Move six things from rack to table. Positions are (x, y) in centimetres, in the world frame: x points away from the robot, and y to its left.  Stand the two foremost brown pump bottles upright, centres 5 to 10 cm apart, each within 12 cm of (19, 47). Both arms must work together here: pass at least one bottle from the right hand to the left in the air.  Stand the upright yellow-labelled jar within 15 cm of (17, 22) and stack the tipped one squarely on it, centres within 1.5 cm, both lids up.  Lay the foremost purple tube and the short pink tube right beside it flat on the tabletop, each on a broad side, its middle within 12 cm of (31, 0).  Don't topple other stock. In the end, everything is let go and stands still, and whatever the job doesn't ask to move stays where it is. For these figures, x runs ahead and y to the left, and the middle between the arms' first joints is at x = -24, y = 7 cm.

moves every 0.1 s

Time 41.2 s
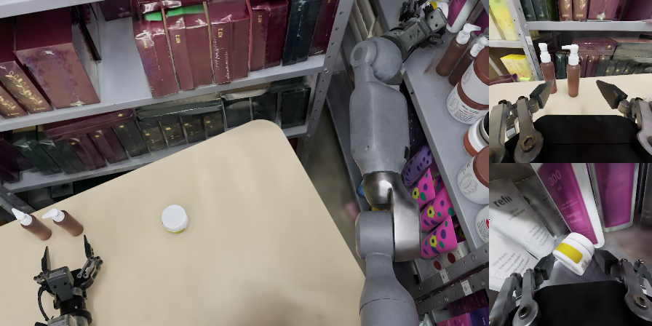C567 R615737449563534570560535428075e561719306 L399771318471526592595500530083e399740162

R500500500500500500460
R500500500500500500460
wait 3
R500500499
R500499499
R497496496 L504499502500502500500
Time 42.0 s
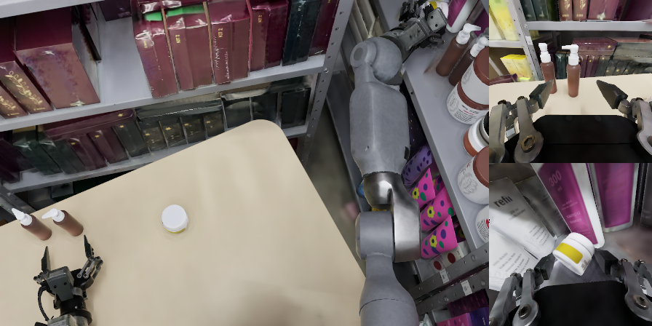C567 R615737449563534570560535428075e561720305 L399771319471526592596500530083e398739162

R494494493 L507498504501504500500
R487492487502501499490 L515494507503508500500
R481491480503501497490 L521492509504511501500
R470493472503500495490 L527492511505515501500
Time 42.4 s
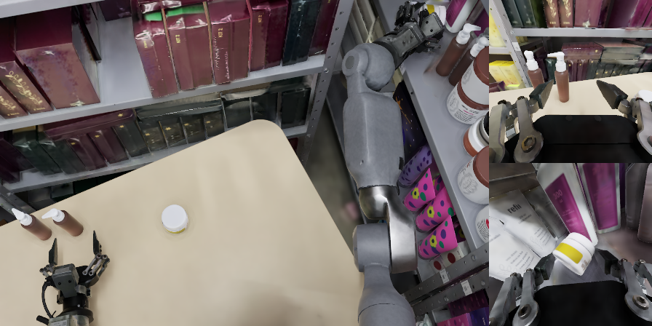C567 R610733442566531569560535428075e561728300 L406767322484520597599499516083e394737163

R464494465504500493490 L531491513506518501500
R457499458503498492490 L530491514505518500500
R454503452502496490490 L529491515504518500500
R452507446500493488490e516543451 L527492516501518499500
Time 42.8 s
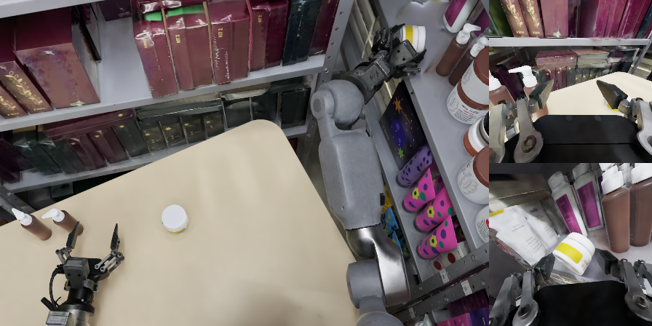C567 R595732425567520571565529430075e562745286 L419763328511514598599498489083e386734169

R450510442498491488490e520538448 L525493517498518498500
R449510441497490487490 L523492518496518497500
R448510441498489486490 L520492518495518497500
R444514446498486485490 L519493518494518497500
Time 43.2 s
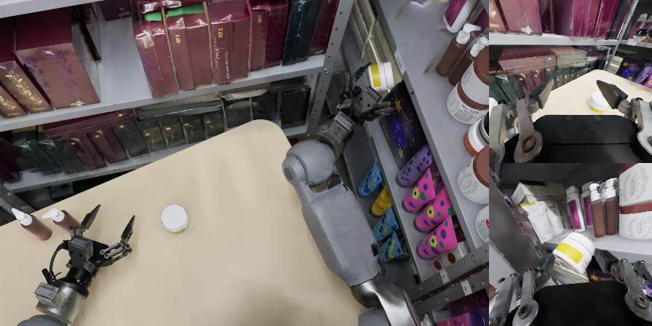C567 R575736402560510580579513439075e570757266 L430760334538519591593491463083e377731180

R442516449498484484490 L519494518493518497500
R437517456500480482490 L519494518494517497500
R432518461501477482490e530503454 L519493519494517497500e492509542
R431521463500476481490e531498461 L520494519493518497500
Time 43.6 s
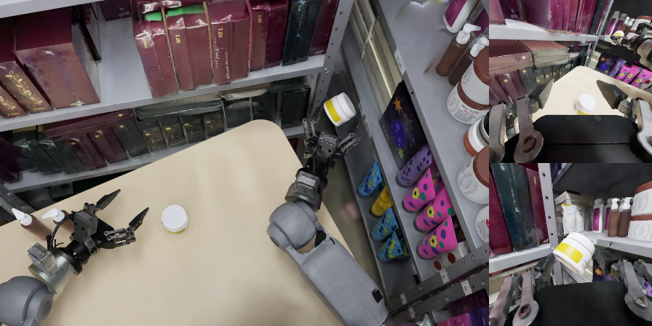C567 R550741386536496593593490464075e582760249 L440758340561525575579482441083e372733196

R431522463500475481490 L519492521494517496500
R431521465501475481490 L518493521494517496500
R430520467502476481490 L519494520493518496500
R428517472504477481490 L518493521493517497500
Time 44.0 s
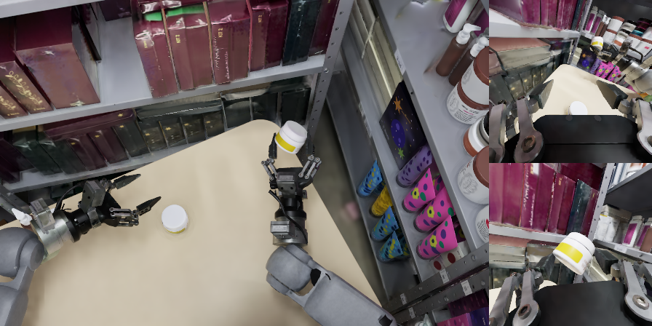C567 R521748373500487599593465496075e593755243 L449755346580528553560472425083e373736217

R427516476506477481490e509494504 L519493521493517497500
R426514481508477482490e501497510 L520494520493517497500
R427514484509478483490 L520495521493516497500
R436511488508481485490 L523498520494513497500
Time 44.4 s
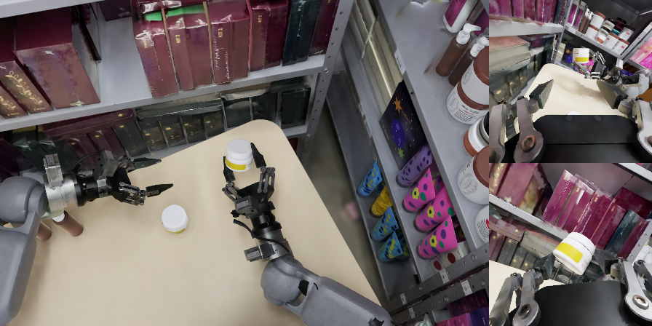C567 R491753365464481591579441518075e594753248 L459753352592527529538462416083e377735241

R444509491507484487490 L526501518495511498500e515489548
R460505494506489491490 L530506514497507499500e513492535
R472503496504492494490 L532508512498503500500
R486501498502496497490 L532510508
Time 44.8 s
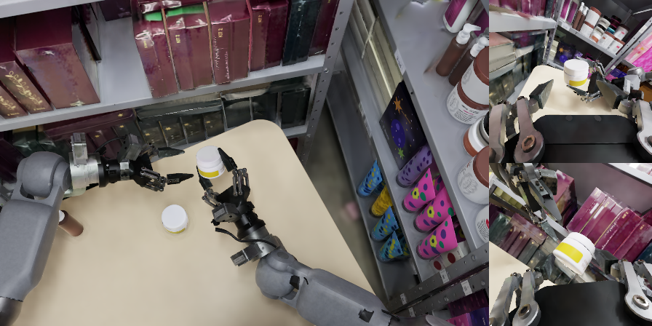C567 R477756363449480583568431525075e592752254 L471755358594527520530458415083e383734254

R496499500e497503499 L530509507
Re497503496 L524507506
L520506504
L513505503e502497506
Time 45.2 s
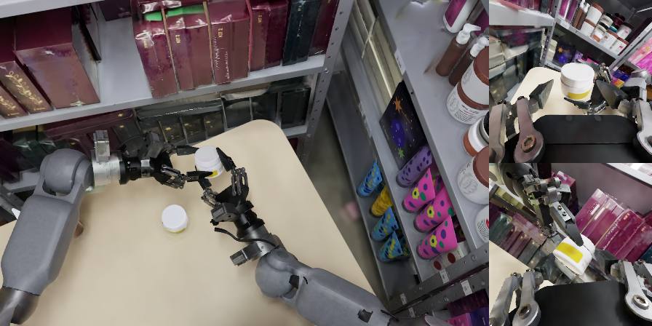C567 R476756363448480583567430525075e592753254 L480757360594527520530458415083e388736257

L509504502e499494505
L503503501
hold
hold
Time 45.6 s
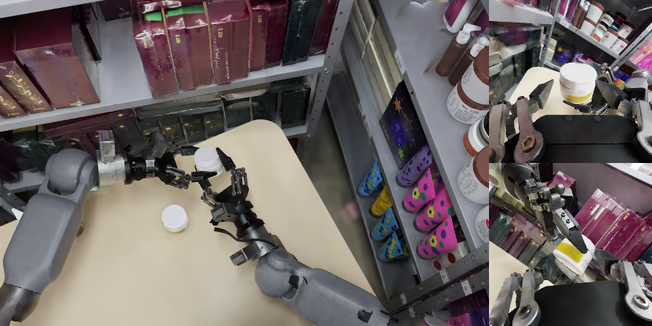C567 R476756363448480583567430525075e592753254 L482758360594527520530457415083e388735258

hold
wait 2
L500499499500500500460
L501499498500500500460
L502499497500501500460
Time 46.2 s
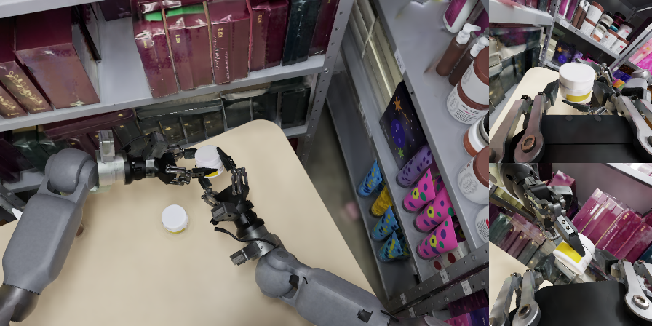C567 R476755363449480583567430524075e592753254 L482757360594527520530458415060e387735258

R499500499 L501500497500500500460
R499500499 L501500498500500500460
R499500499 L502500498500500500460e496496500
L502500498e497496501
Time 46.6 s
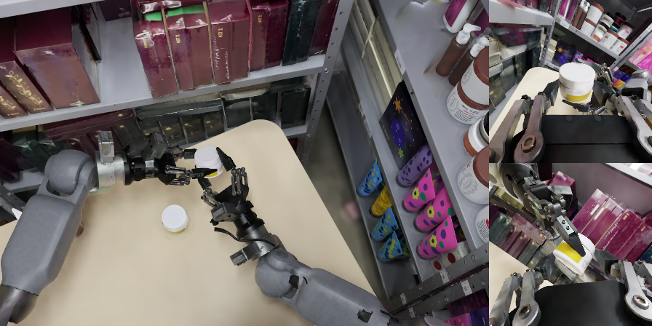C567 R476755363448479583567430525075e592753254 L482757359594527520530458415060e386734258

L502500498
L502500499
L502500499
L502500499
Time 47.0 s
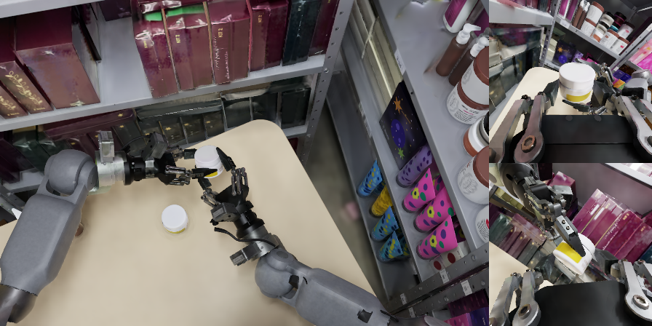C567 R476755363448479583567430525075e592753254 L482757359594527520531458415060e386734258

L501500499
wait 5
R499500500500500500514
R499500500500500500514
R499500500500500500512
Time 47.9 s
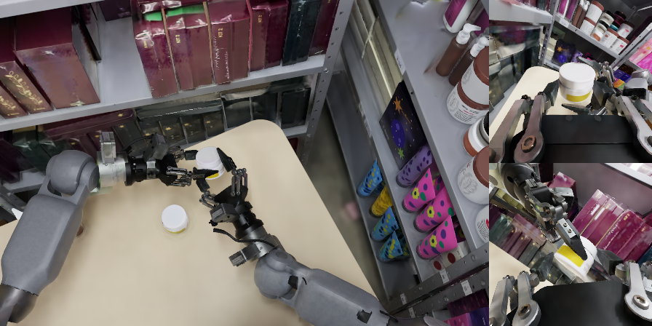C567 R476755363448480583567431525084e591753254 L482758359594527520530457415060e386734258

R502500501500500500505 L499499501
R502500501 L498499501
R502500501 L498499501
R502500501
hold
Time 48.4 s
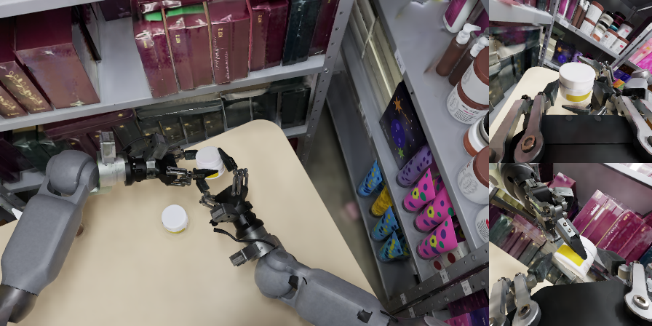C567 R476755363448479583567430525087e592753254 L482758359594527520530458415060e386734258

hold
R503502496
R506503492
R513505483499501501500
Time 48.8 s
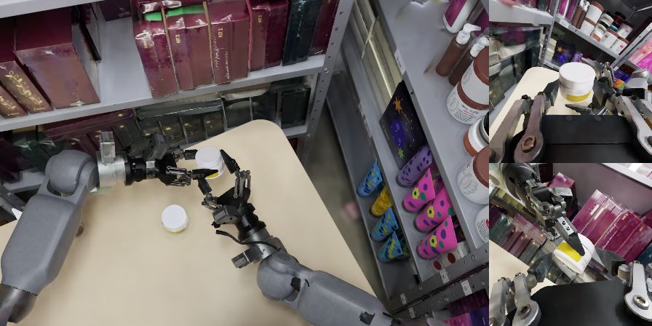C567 R478756361449479583568431525087e593753252 L482758359594527520530458415060e386734258

R517506477499502501500
R526509478497507503500 L500499500
R533509481495512505500 L499499500e494492502
R538508489492518509500 L495496498e491489500
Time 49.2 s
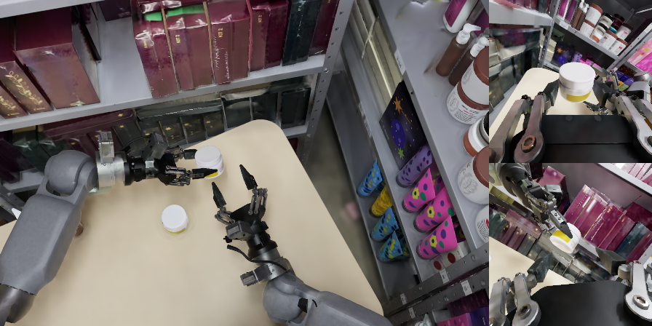C567 R490758354462481590574436518087e596753243 L482757359594526520530457415060e385733257

R542506497491522511500 L491496497
R542504501491525512500 L488494494503497501490
R544504503490526513500e465523466 L486494491505494502490
R543503503490526513500e459523468 L486499486506491504490
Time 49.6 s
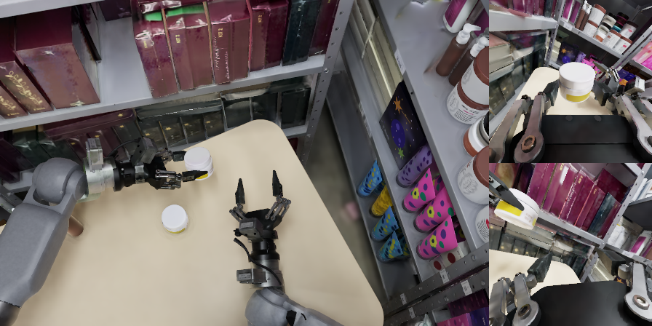C567 R508760355498491600586450497087e586761232 L475756357592529528538463415060e379731250

R546503503490526513500 L488502482508490505490
R546504504490526513500 L490504478509489505490e477496455
R547504504491526514500 L491506478510488505490e479494454
R550508505493525515500 L493507476510488505490
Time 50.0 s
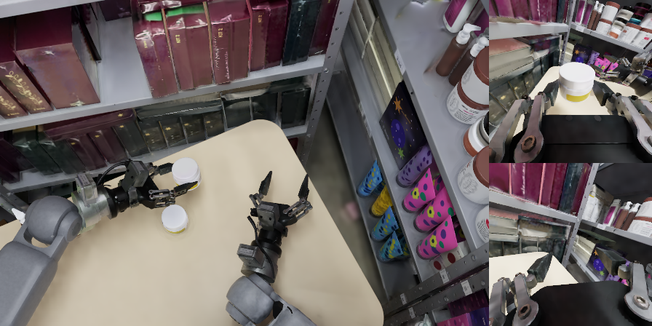C567 R527763357534507594588464471087e568767225 L468758352582531549556479420060e370729233

R553513505494525515500 L493508476509488505490
R559520505496524515500 L492507477509488505490
R562523505498523517500e481503508 L492507478509488505490
R567528504499522517500e490501512 L493510479507490504490
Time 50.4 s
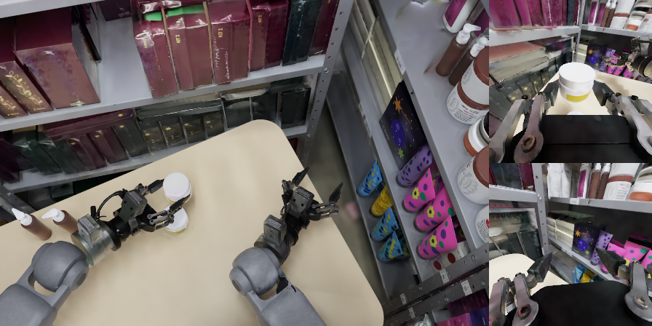C567 R550771358559524577581482444087e555770226 L463761345568529567571495430060e366727218

R567525506501522516500 L494513480505492503490
R566530502500522516500 L493517485503495502490
R565533500499522515500 L495520487501497500490
R563537495498522514500e495499521 L494521491
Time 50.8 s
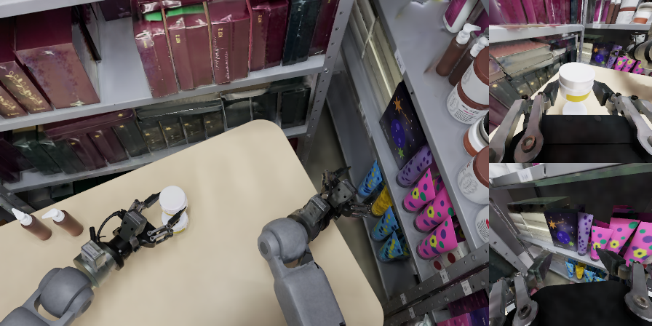C567 R576784359572539557563499422087e551770231 L460766340563527573576501435060e365725211

R560539491496522513500e500498524 L494521492
R552535490495519509500 L495516495
R544533490496517508500 L498512496
R530526491497512506500 L499507497
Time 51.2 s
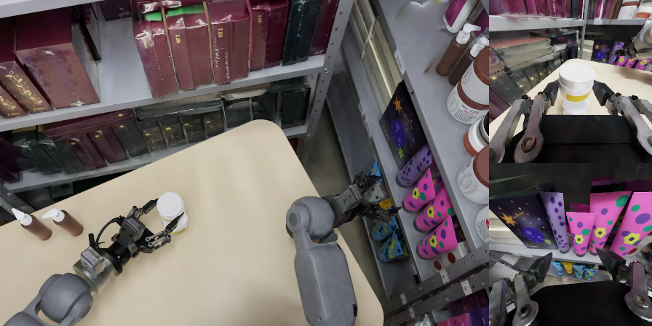C567 R595798355577552536542501409087e550769239 L458771339562527573576501435060e365725210

R520518493497508504500 L501504497
R508509496498504502500e507499506 L501502498
R503503499e507499503 L501502498
L501502498
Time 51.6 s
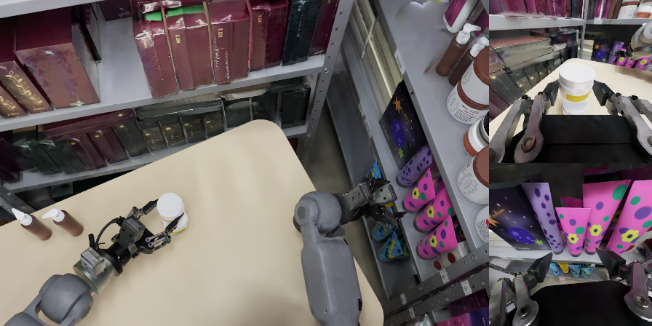C567 R599801354578555531537500407087e551769241 L458771338562527573576501435060e365725210

L501502498
hold
hold
hold
hold
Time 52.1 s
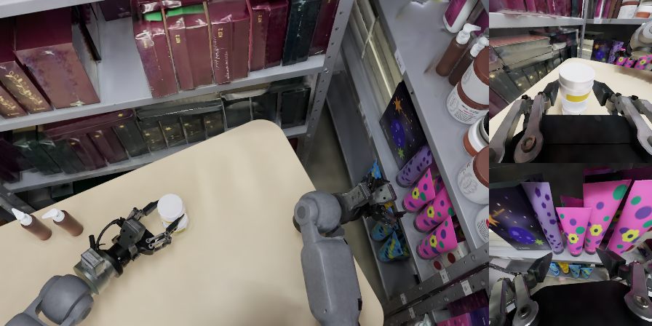C567 R599801354578555531537500407087e551769242 L459772338562528573576500435060e365725209

R503504500500501501475 L500501500
R506509501500503502475 L500502500
R514519504499505504481 L500505500
R519525506498507506494 L500508500
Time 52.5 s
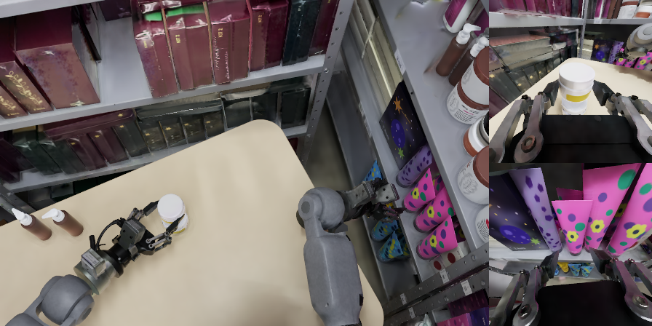C567 R602807355577558527532501405063e552768245 L459773338562527573576500435060e365725210

R526530507498508506500 L500510499
R528532508498508506500e511492527 L500511499
R528530506498506504500e515493522 L500510499
R527523507499504501500 L500510499
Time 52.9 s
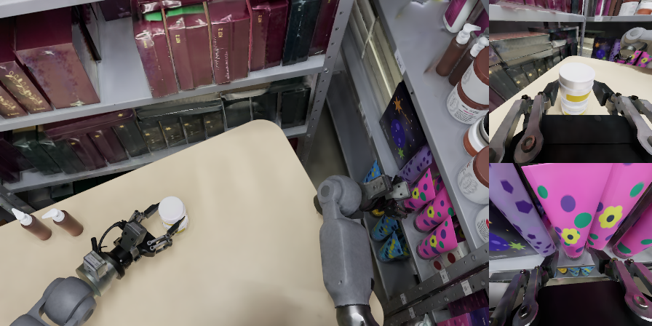C567 R612818358575564519524501403063e555766253 L458776338562527573576500435060e366727210

R520518504 L500507499
R515514502 L501506499
R510509501 L501503500
R507506501
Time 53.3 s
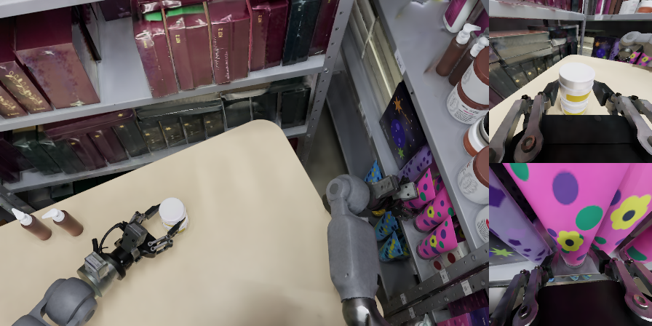C567 R618823359575564518523500403063e557765256 L459778338562528573576500435060e366727210

R503503501e507499501
R501502500e507499500
R501500500
hold
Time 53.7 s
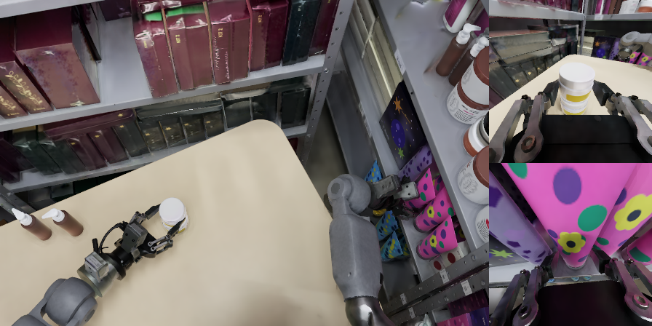C567 R618823359575564518523501403063e559764256 L459778338562528573576500435060e366727210

hold
hold
R500501499500500500460 L500500500499500501525
R500500499500500500460 L500500500499500501525
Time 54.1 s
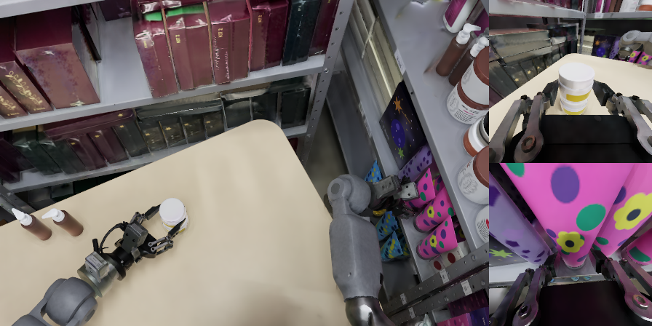C567 R618824359575564518522501403056e559764256 L459778338562528573576500435068e366727210

R500500500500500500460 L500498500500500500522
R500500500500500500460 L499499501500499500508
R500500500500500500460
hold
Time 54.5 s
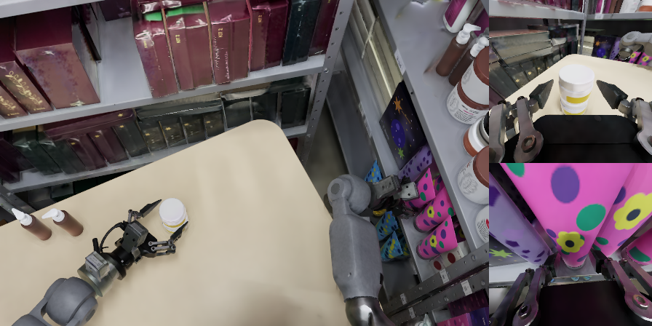C567 R618824359575564518522501403056e559764256 L459778338562528573576500435083e366727210

hold
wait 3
L497499496
R499500500 L494497493
R496498498 L488493486
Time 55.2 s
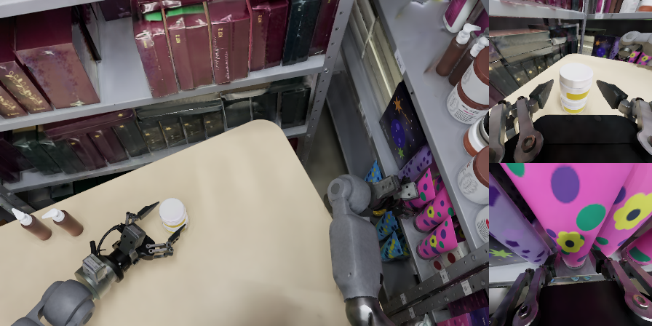C567 R618824359575564517522500403056e559765256 L457777336562529573577500436083e365724208

R493495497 L484490481
R485491497500498500490 L483490479
R479487497500496500490 L484490479
R471483495501495500490 L488492483
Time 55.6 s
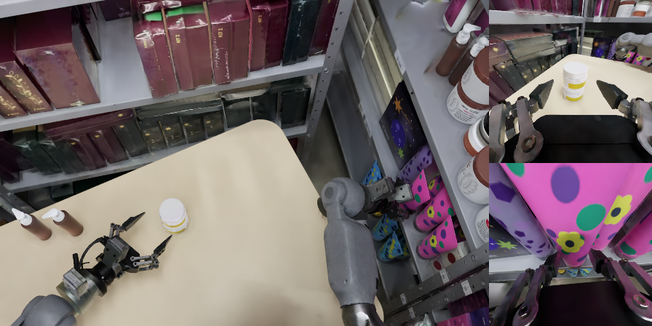C567 R612821357574564519525499403056e558766252 L450773328562529573577500436083e360714203

R466480494503494501490 L492495488
R462476498507493506490e499506475 L498497494
R462474501510494510490e501505476
R464467508515495514490
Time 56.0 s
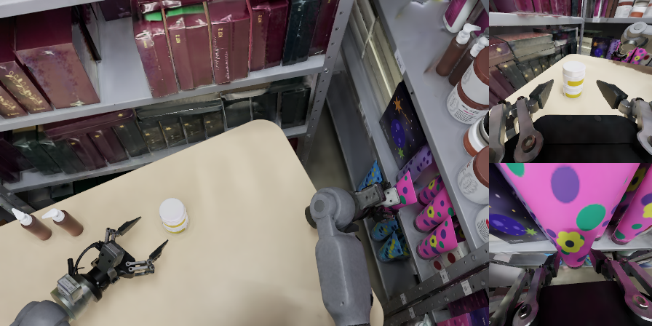C567 R597813356565570531532512406056e556768243 L449772326562529573576500436083e359710201

R463465513518496519490
R464463514520497523490
R466462514520498524490e507501482
R467462514520499523490e514500482
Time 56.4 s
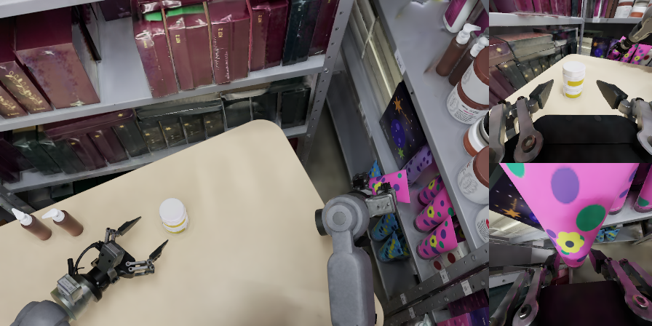C567 R580801361537576553526546415056e555769235 L449772326562529573577500436083e359710201

R470460515521498521490
R466463514519498523490
R465466512517499524490e501500485
R459472514512500524490e503500499
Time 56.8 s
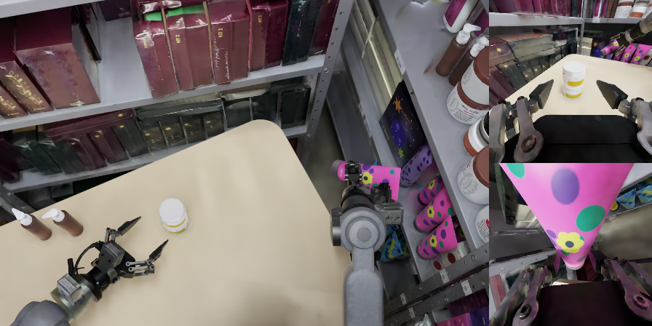C567 R564788367510569572507571430056e555770230 L449772326562529573577500436083e359710201

R455478513505500523490
R442484515498500526490
R435488517493500527490e486497539
R431491518490500528490e492494544
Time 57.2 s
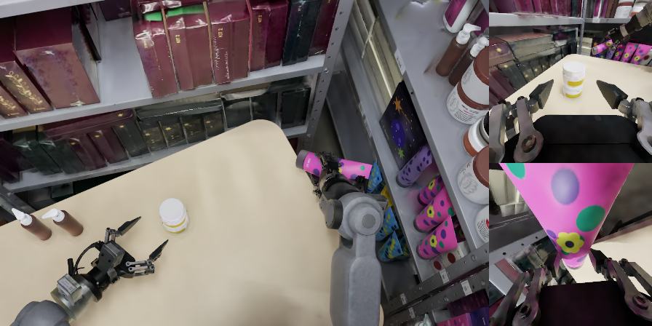C567 R540784371483572567480564426056e549769239 L449772326562528573577500436083e359710201

R432493518488499526490
R429493518488499527490
R427493518488499528490e481489537
R434496516488499526490e489490531
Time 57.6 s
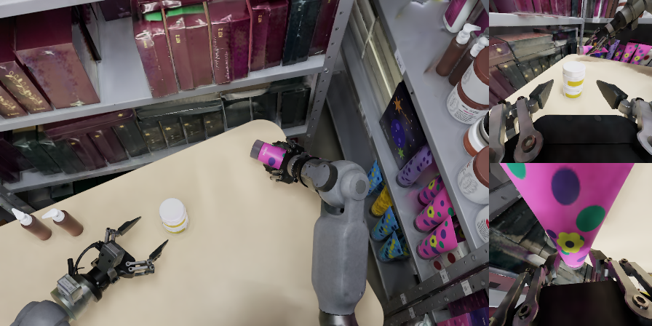C567 R511783377453571553461537416056e542766254 L449772326562528573577500436083e359710201

R442500514489499521490
R453503511492500516490
R462505508494500512490e500496510
R478510504497500506490e508499503
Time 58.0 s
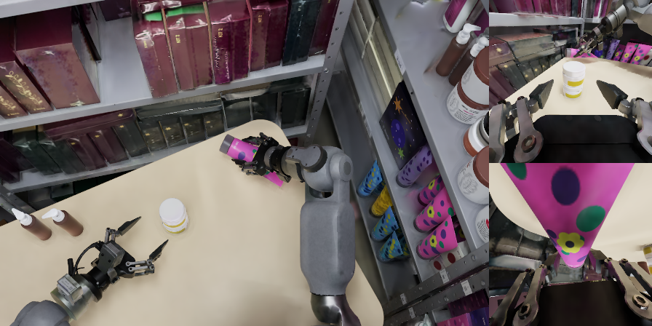C567 R493785380438565545455518412056e540764260 L449772326562528573577500436083e359710201

R488513502
R493512500
R492510499e513502497
R493506500e520501499
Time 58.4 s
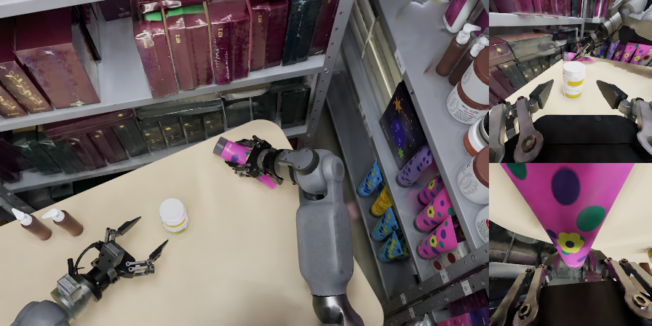C567 R489789380438564545455517412056e543764259 L449772326562528573577500436083e359710201

R499507499
R499503500
Re505500501
R499497502e505500501
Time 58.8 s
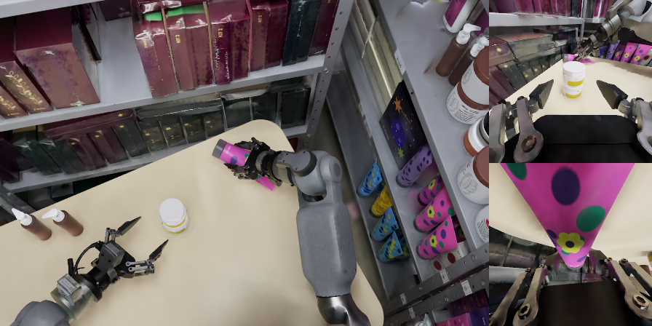C567 R489791380438565544456518412056e546764259 L449772326562528573577500436083e359710201

R501498501
R500498502
R500498502
R500498502
R500498501
R500498501
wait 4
